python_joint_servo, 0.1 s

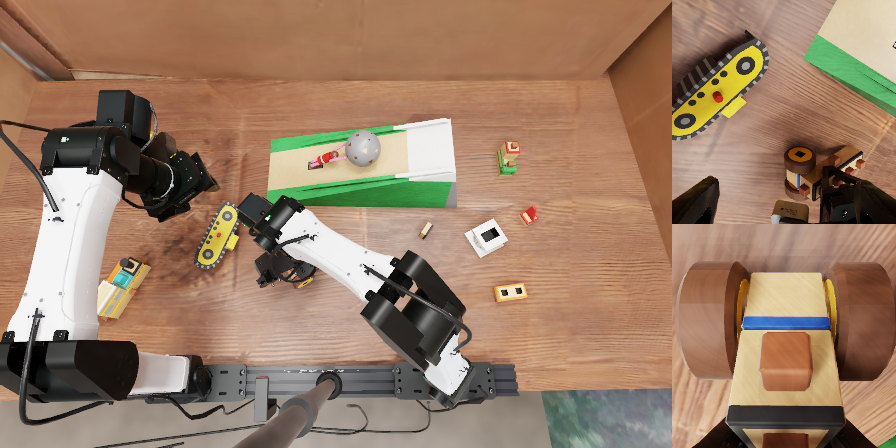R joints 51 116 89 -68 7 -70, 250 21 64, 8 -12 -99, 85 52 1, 31. L joints 0 94 94 -80 16 -31, 325 209 225, 18 -27 -94, 47 -82 33, 64. Camera 53 -33 850, 33 0 -95, -1 -100 0
right.servo_j([0.893, 2.027, 1.550, -1.179, 0.129, -1.218])
right.gripper.move(0.031)
left.servo_j([-0.001, 1.636, 1.649, -1.397, 0.276, -0.547])
left.gripper.move(0.064)

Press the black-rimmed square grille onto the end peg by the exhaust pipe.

right.servo_j([0.895, 2.048, 1.551, -1.183, 0.156, -1.213])
right.gripper.move(0.000)
